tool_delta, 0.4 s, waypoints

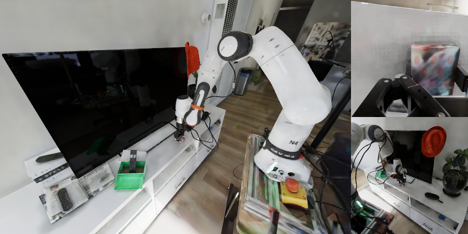R 55 659 752, -1 100 2, -57 1 -82, 60. Camera 678, 2 53 85, 100 -3 0

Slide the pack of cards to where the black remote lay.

R512448494499501497459
